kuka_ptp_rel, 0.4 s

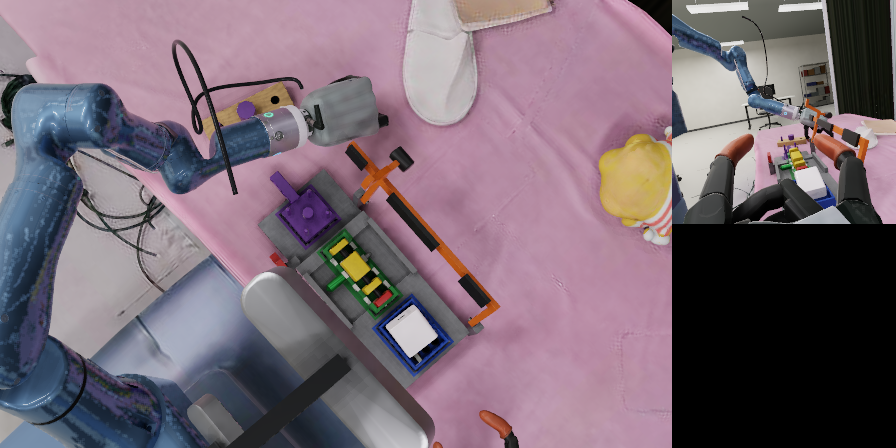R joints 15 -89 -10 -93 -89 85 71, 284 -171 208, 18 97 15, 97 -16 -17, 60, tips 29 92 127, 23 142 141, 4 69 73, -14 77 68, -33 79 67. L joints -52 -91 2 -68 52 47 42, 472 248 31, 14 21 -97, 85 -52 1, 59, tips -17 84 129, -3 135 152, 7 71 81, 25 77 72, 45 80 77. Camera 223 -9 1374, 10 11 -99, 74 -67 0

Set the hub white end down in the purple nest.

R: GRIP(66.2)
L: PTP_REL {A1 0.32, A2 -0.66, A3 -0.01, A4 0.94, A5 0.58, A6 0.04, A7 -0.17}
L: GRIP(10.5)
L: SET_thumb({thumb_x -0.5, thumb_y 5.9, thumb_z -6.0})
L: SET_index({index_x 0.4, index_y -6.4, index_z -0.9})
